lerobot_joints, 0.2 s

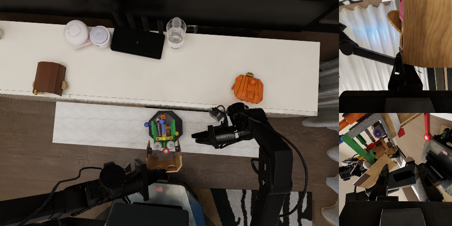R joints 9 122 -96 66 65 -2, 336 -132 116, -26 92 -30, -36 -38 -85, 45. L joints -63 87 -47 -21 0 -137, 239 -28 243, 22 -84 -49, 97 14 20, 4. Camera 384 -34 870, 5 1 -100, 8 -100 -1
{"right_j1.pos": 8.7, "right_j2.pos": 121.8, "right_j3.pos": -96.0, "right_j4.pos": 66.3, "right_j5.pos": 65.4, "right_j6.pos": -2.4, "right_grip.pos": 46, "left_j1.pos": -62.8, "left_j2.pos": 87.3, "left_j3.pos": -47.2, "left_j4.pos": -21.2, "left_j5.pos": 0.2, "left_j6.pos": -137.3, "left_grip.pos": 4}

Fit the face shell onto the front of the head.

{"right_j1.pos": 8.7, "right_j2.pos": 121.8, "right_j3.pos": -96.0, "right_j4.pos": 66.3, "right_j5.pos": 65.4, "right_j6.pos": -2.4, "right_grip.pos": 48, "left_j1.pos": -62.1, "left_j2.pos": 87.5, "left_j3.pos": -47.9, "left_j4.pos": -21.0, "left_j5.pos": -0.6, "left_j6.pos": -137.2, "left_grip.pos": 0}
